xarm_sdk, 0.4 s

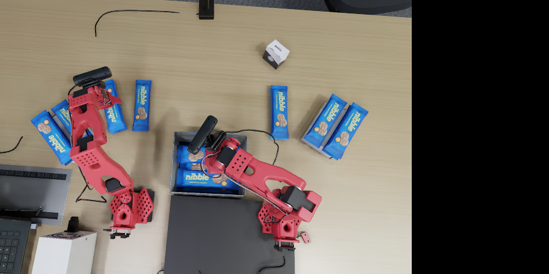R 112 -3 85, 11 18 -98, -99 -3 -12, 36. L 252 299 30, 22 10 -97, -37 93 1, 48. Camera 3 -3 700, 25 2 -97, 7 -100 0
right.set_servo_cartesian([112.4, -2.8, 84.6, -173.1, 9.8, -86.8])
right.set_gripper_position(261)
left.set_servo_cartesian([251.6, 299.2, 30.3, 179.2, 13.8, -158.3])
left.set_gripper_position(350)

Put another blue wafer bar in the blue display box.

right.set_servo_cartesian([115.5, -5.1, 61.1, -173.3, 9.5, -86.9])
right.set_gripper_position(224)
left.set_servo_cartesian([253.7, 294.4, 29.9, 179.3, 13.6, -158.0])
left.set_gripper_position(226)
